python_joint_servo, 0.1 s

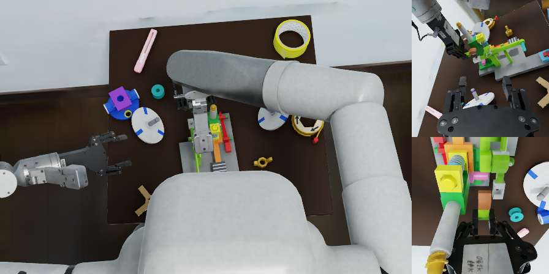R joints 76 0 -117 -59 -22 -27 52, 431 33 121, 9 0 -100, -14 99 -1, 14. L joints -17 67 65 -79 -12 -56 -19, 307 201 191, 27 -92 -28, -86 -11 -50, 53. Camera 10 23 1291, 28 -1 -96, -3 -100 0
right.servo_j([1.334, -0.007, -2.048, -1.036, -0.389, -0.466, 0.915])
right.gripper.move(0.014)
left.servo_j([-0.291, 1.162, 1.140, -1.384, -0.205, -0.973, -0.327])
left.gripper.move(0.053)

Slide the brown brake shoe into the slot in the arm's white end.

right.servo_j([1.305, 0.000, -2.023, -1.031, -0.413, -0.467, 0.919])
right.gripper.move(0.000)
left.gripper.move(0.054)
